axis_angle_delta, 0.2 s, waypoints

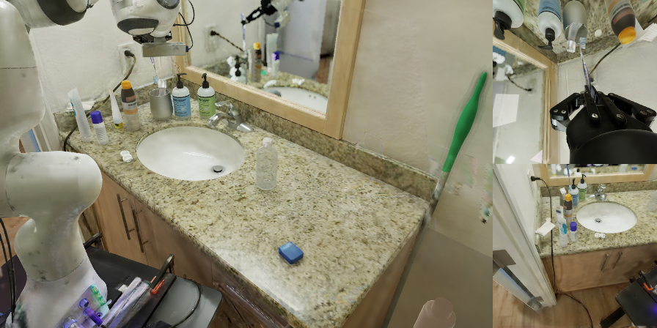R 748 245 305, 54 63 -56, -72 69 9, 11. Camera -312 -538 650, 77 30 -56, 36 -93 0

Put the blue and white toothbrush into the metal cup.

position: 1.4 -0.8 -0.9; rotation: 0.43 -0.12 -0.89 1.8; gripper: 0.0
